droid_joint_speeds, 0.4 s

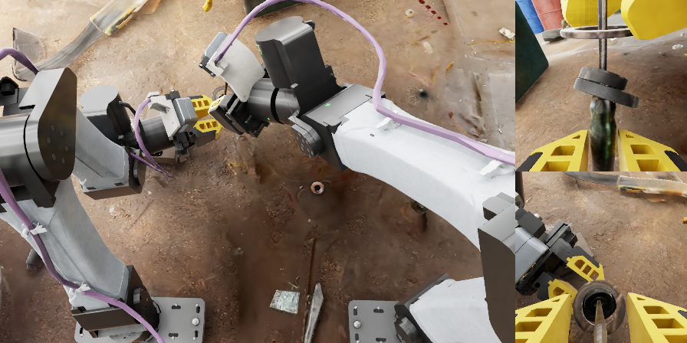R joints 35 88 50 1 -19 -17, 322 74 160, 45 69 -56, 86 -51 5, 37. L joints 9 116 27 66 74 34, 332 100 83, 40 -91 -10, -91 -37 -21, 17. Camera -5 -12 683, 36 6 -93, 2 -100 -6

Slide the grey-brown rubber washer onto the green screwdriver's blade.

[0.00, 0.00, 0.00, 0.00, 0.00, 0.00, 0.65, 0.00, 0.00, 0.00, 0.00, 0.00, 0.00, 1.00]
